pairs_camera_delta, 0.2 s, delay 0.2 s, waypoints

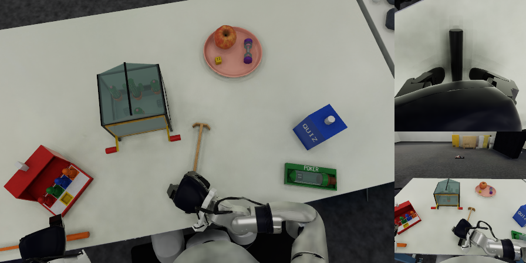R -22 168 724, 1 8 100, -99 -15 2, 39, tips -20 57 132, -20 101 125, -47 35 52. L -344 272 629, -23 32 92, -14 -95 29, 34, tips 21 63 132, 18 99 130, 49 36 55. Camera 755, 0 -30 -95

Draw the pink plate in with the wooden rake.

R: position x=+1 y=+2 z=-1 rotation rx=-0.7 ry=+1.0 rz=-0.4 grip=-39 thumb thumb_x=+2 thumb_y=+14 thumb_z=-3 index index_x=+3 index_y=-8 index_z=-3 | L: position x=+0 y=-1 z=-1 rotation rx=+0.3 ry=-0.5 rz=+0.0 grip=+7 thumb thumb_x=+0 thumb_y=+1 thumb_z=+0 index index_x=+0 index_y=+0 index_z=+0
